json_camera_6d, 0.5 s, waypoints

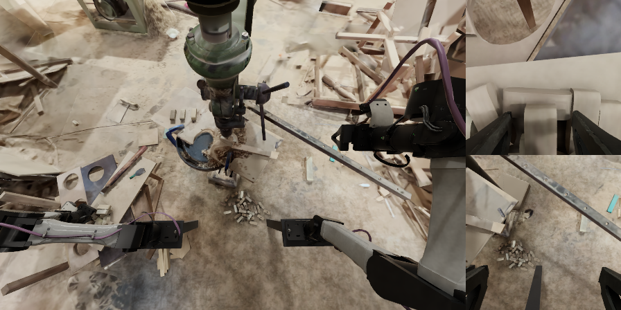R 350 -51 470, -2 -11 99, 100 0 2, 90. L -772 315 851, -30 18 94, 47 -83 31, 48. Camera 720, 1 -35 -94
{"right": {"position": [0.350, -0.051, 0.470], "rotation": [0.005, -0.993, -0.115, 1.000, 0.003, 0.019], "gripper": 0.090}, "left": {"position": [-0.772, 0.315, 0.851], "rotation": [-0.833, -0.530, -0.160, 0.466, -0.828, 0.311], "gripper": 0.048}}

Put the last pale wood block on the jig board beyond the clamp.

{"right": {"position": [0.350, -0.051, 0.470], "rotation": [0.005, -0.993, -0.115, 1.000, 0.003, 0.019], "gripper": 0.090}, "left": {"position": [-0.773, 0.314, 0.850], "rotation": [-0.834, -0.529, -0.160, 0.466, -0.829, 0.310], "gripper": 0.000}}
